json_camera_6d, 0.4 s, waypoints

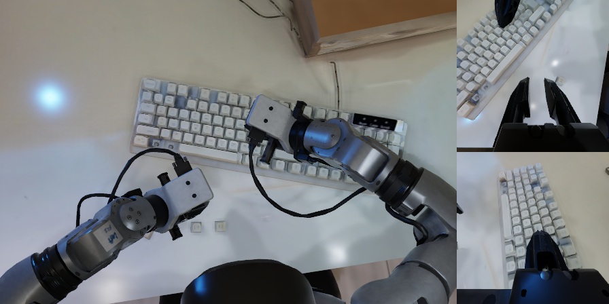R 37 -43 931, -68 -17 72, 38 -91 14, 0. L -44 69 897, 58 -16 80, 45 88 -16, 22. Camera 945, 0 -16 -99
{"right": {"position": [0.037, -0.043, 0.931], "rotation": [-0.630, -0.372, -0.681, 0.383, -0.913, 0.143], "gripper": 0.000}, "left": {"position": [-0.044, 0.069, 0.897], "rotation": [0.681, -0.453, -0.576, 0.453, 0.878, -0.155], "gripper": 0.022}}

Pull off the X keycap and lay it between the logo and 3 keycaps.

{"right": {"position": [0.042, -0.036, 0.939], "rotation": [-0.645, -0.393, -0.655, 0.392, -0.906, 0.157], "gripper": 0.000}, "left": {"position": [-0.074, 0.006, 0.904], "rotation": [0.362, -0.777, -0.516, 0.876, 0.473, -0.098], "gripper": 0.021}}
